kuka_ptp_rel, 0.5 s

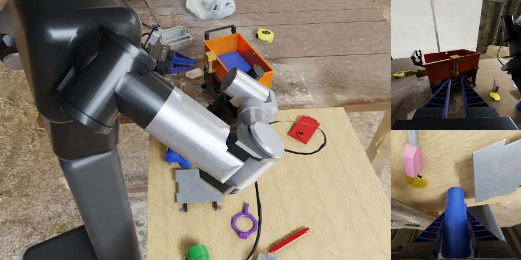R joints -49 -46 59 -100 -89 78 3, 199 -66 63, -39 32 -87, -63 -78 0, 48. L joints 25 24 -6 -111 -45 -31 29, 337 157 164, 82 -57 -1, -57 -82 0, 28. Camera -108 -718 895, 32 61 -73, 89 -46 0

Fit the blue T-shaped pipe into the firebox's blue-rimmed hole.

R: PTP_REL {A1 0.51, A2 -5.49, A3 -2.81, A4 -9.45, A5 -0.19, A6 -1.11, A7 4.90}
R: GRIP(2.3)
L: PTP_REL {A1 -1.11, A2 -0.47, A3 -5.02, A4 -1.05, A5 -5.59, A6 5.47, A7 2.25}
L: GRIP(27.9)
